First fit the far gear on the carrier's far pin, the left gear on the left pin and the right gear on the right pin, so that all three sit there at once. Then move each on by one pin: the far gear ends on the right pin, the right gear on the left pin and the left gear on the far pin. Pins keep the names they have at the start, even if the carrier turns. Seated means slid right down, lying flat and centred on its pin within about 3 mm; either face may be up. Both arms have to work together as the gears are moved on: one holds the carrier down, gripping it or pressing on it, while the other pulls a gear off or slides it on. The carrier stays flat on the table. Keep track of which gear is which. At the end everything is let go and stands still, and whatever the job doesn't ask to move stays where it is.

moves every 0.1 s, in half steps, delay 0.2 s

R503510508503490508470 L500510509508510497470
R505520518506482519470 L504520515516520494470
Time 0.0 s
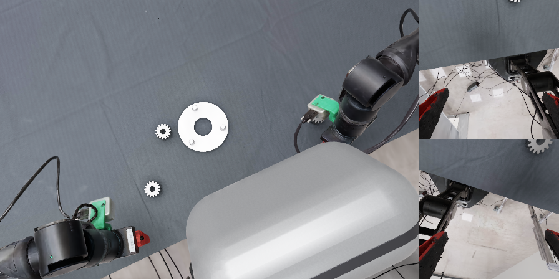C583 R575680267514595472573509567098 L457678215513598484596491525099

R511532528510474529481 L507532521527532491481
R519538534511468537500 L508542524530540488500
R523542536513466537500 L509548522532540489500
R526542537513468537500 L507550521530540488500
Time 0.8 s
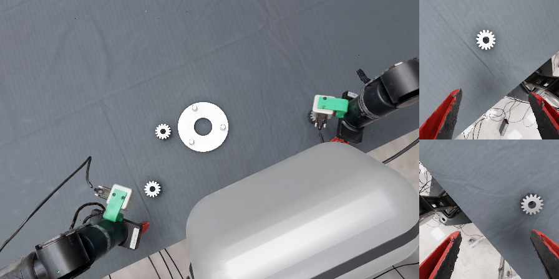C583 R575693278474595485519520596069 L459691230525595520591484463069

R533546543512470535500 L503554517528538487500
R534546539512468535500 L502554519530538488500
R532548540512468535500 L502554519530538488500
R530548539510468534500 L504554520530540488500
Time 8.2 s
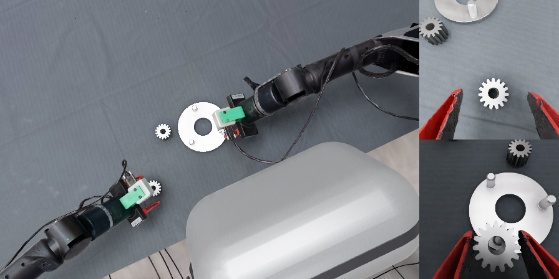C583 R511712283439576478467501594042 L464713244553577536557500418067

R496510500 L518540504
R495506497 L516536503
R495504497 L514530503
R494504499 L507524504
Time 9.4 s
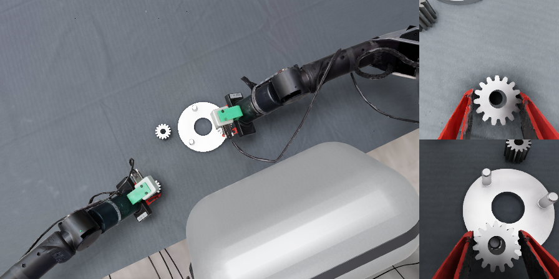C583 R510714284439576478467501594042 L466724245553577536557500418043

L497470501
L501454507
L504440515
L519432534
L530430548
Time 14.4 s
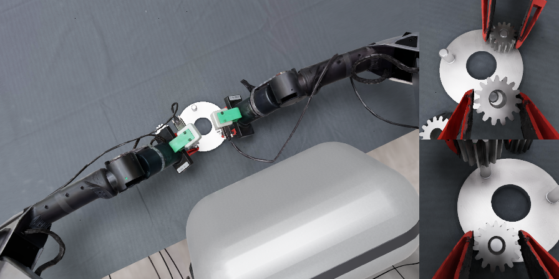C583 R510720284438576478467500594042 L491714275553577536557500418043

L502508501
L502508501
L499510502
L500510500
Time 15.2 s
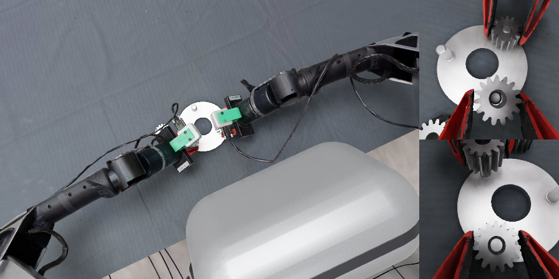C583 R510720284438576478467500594042 L491717275553577537557500418043

L499530497
L501530498
L501520498
L501512498
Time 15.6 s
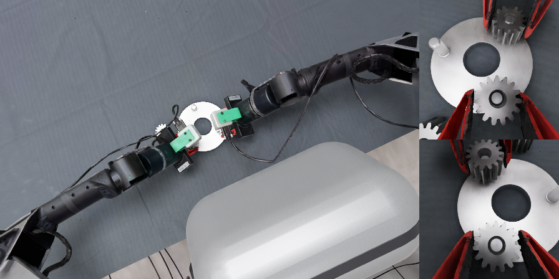C583 R510720284438575478467500594042 L491721275552577537557500418043

L499506497
L499506497
L499506497
L498506499
L498504499
hold
R503500499499500497514 L501502498500500500514
R503500499499500497513 L498500499500500500514
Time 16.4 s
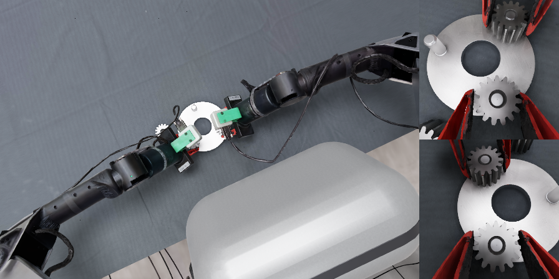C583 R510720284438575478467500594042 L491722275553577536557500418043

R499494502500500500511 L499500497497500501511
R497488505 L496500498
R497468505 L497476501
R497446505 L498456499
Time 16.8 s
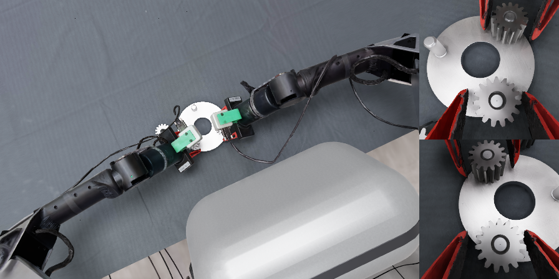C583 R510721283439576478467501594055 L492722275553576537556501417055

R494434513497482512460 L492440503502502501513
R496436522489468522460 L480440504502504501513
R495458551482462527460 L448460510501504503508
R494476577481458531461 L421478515500504504500
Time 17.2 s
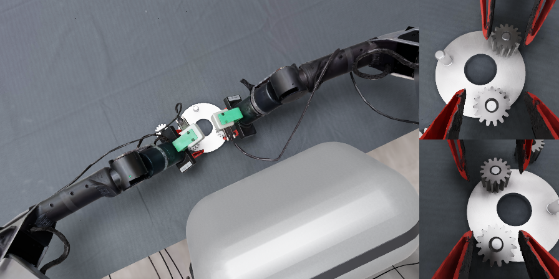C583 R511714282439572465454504589040 L493713275555576535554499416066

R486482593478458532460 L394488522498502504500
R482484596476454531460 L377490525499502502500
R477482574481462526476 L388492524
R471484550486474520500 L409494518498496504500
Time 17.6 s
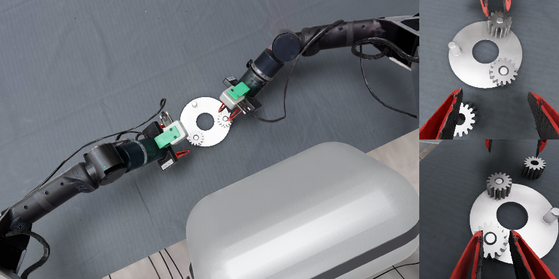C583 R513713295445553436426503567005 L479710277558576530547500412067

R478486523493484510500 L457502515
R500500500500500500500 L500500500500500500500
R500500500500500500500 L500500500500500500500
R503498508
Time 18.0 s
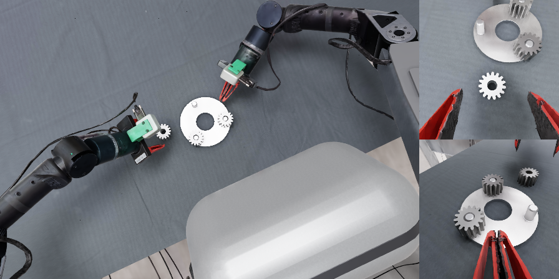C583 R510713300449544426419502558000 L469710280556577531548501412067

R496494513 L492500503
R491488505
R493488505
R493488505
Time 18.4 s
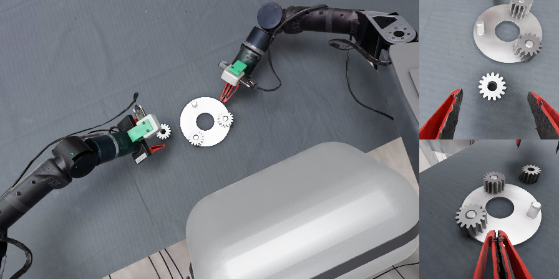C583 R512714301449544426419503558000 L469710280556577531547501412067

R493488505
R496490505
R496492503 L506508505
R496494503 L514516509
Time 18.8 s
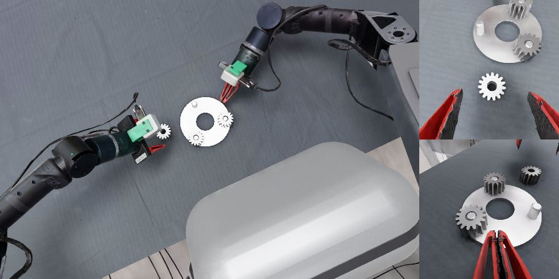C583 R512714301449544426418503558000 L469710279556577531548500412067

L525536512
L531552513
L528554507
L520548501
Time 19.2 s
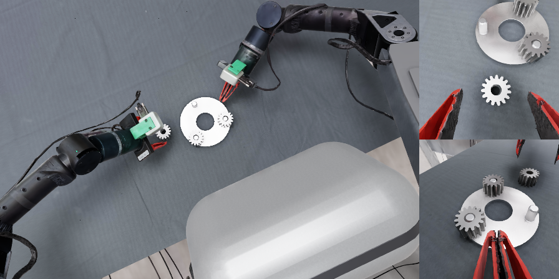C583 R511713301449544426418502558000 L470715282555577532548501413067

L512538499
L504532500
L506518501500500500461
L507508499500500500461
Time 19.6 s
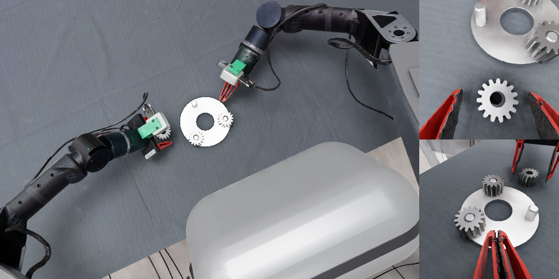C583 R511713301449544426418502558000 L472722283556577531548501412067

L507502499500502500474
L504500500500502500487
L504500500500500500487
L504502500500500500487
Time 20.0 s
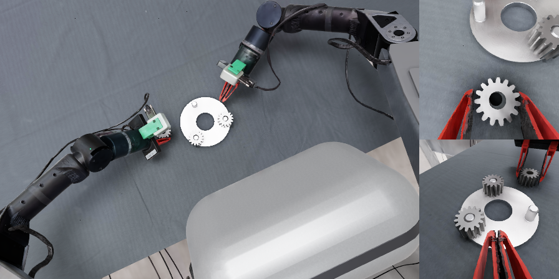C583 R511713301449544426418502558000 L472723283556577531548501412043

R491496505501490503500 L500486500
R480492508503480504500 L497472501
R465500503503478504500 L500454504500498500490
R458510491500480504500 L505436513503494499490
R469528482499488502500 L517432528504494500490
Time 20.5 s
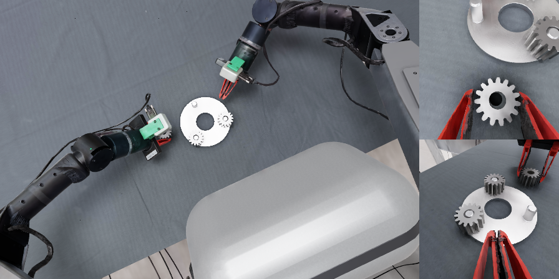C583 R509713303455544422413500550000 L473720282556577530548499413043

R477540478 L531434542504494502490
R493538479 L556454563504494502490
R500532487 L587470578504494500490
R502524496 L588488570
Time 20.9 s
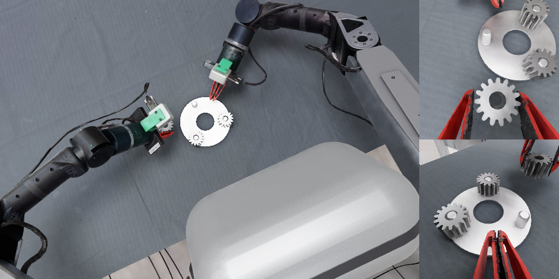C583 R505717301458544420411499546000 L477711288553578533555499416043

R503522499 L581494557504500497490
R503522499 L555504538
R503520499 L537512525
R500514496 L520510510
